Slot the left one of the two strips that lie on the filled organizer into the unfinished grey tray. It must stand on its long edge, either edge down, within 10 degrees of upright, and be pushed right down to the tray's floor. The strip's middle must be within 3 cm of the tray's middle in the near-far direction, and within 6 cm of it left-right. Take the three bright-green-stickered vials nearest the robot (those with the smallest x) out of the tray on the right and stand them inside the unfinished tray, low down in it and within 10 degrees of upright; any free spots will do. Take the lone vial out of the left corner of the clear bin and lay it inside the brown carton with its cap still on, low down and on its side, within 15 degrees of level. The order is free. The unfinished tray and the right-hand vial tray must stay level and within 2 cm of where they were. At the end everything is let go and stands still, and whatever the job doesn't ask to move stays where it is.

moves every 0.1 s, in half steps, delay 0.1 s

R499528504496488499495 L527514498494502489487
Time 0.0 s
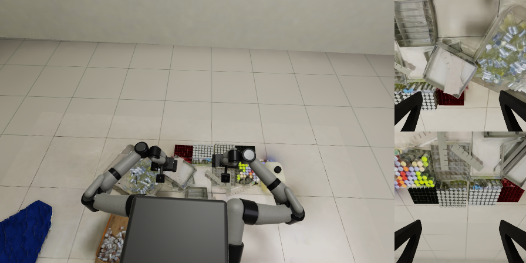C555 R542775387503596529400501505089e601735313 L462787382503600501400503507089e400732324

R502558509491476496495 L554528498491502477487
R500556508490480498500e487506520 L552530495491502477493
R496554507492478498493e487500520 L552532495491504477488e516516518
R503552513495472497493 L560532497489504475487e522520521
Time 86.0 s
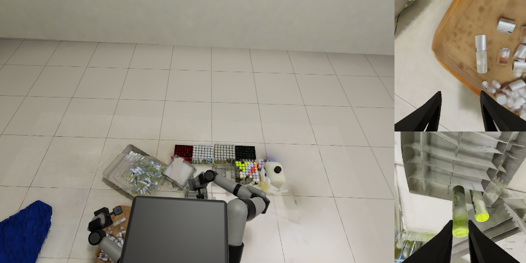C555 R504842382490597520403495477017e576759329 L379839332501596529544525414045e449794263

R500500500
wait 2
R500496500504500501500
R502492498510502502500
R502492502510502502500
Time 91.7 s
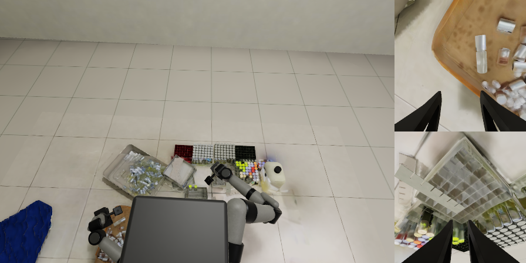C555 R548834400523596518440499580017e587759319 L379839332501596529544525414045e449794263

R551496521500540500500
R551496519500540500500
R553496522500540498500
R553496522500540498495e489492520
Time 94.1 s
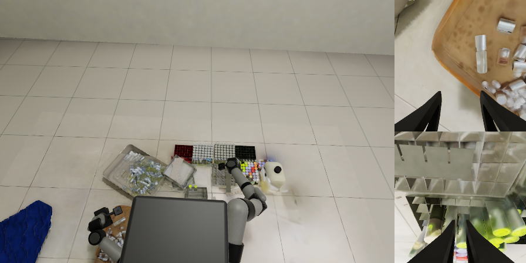C555 R574849410531595499501500600012e575764329 L379839332501596529544525414045e449794263

R503498507
R501498506
R503496507
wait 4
R505500503
R512500503
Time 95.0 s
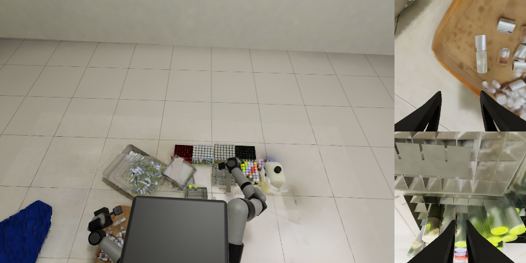C555 R575849411531595500501499600012e575764329 L379839332501596529544525414045e449794263

R513500499
R515500499
R516500500
R519500498
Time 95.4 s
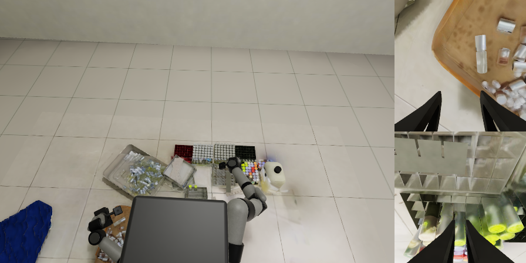C555 R576849412531595501500499600012e575764329 L379839332501596529544525414045e449794263

R519502498
R519502498
R515502497
R513500499500500500509
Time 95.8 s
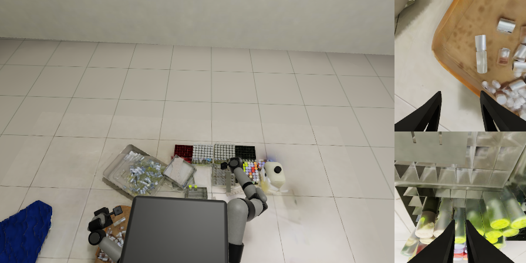C555 R579849412531595501501499600012e575764329 L379839332501596529544525414045e449794263

R515500497500500502509
R519500496498502500507
R523500497
R517500498
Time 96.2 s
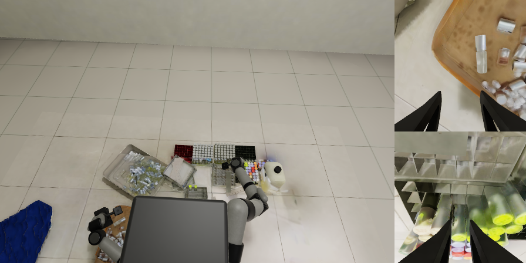C555 R581850411531595500501500600021e576764329 L379839332501596529544525414045e449794263

R516498500
R519500498
R523500499
R515500497
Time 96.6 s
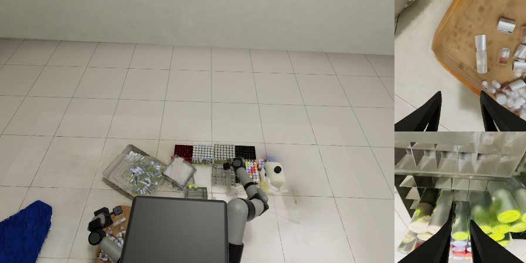C555 R583850411531595500501500600021e576763329 L379839332501596529544525414045e449794263

R509498498
R507498497
R506498499
R504498499
R504498499
R504498499
R504498499
R504498499
R504498499
hold
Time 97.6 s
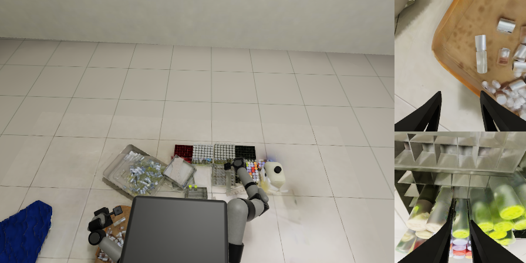C555 R584850411531595500501500600021e577763329 L379839332501596529544525414045e449794263

hold
hold
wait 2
R500500500500500500495
R500500500500500500495
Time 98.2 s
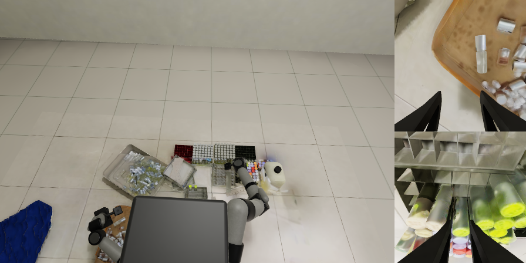C555 R585849411531595500501500600020e577763329 L379839332501596529544525414045e449794263

R500500500500500500490
R498500500500500500492
R498500500502500500492
R498500500502500502495
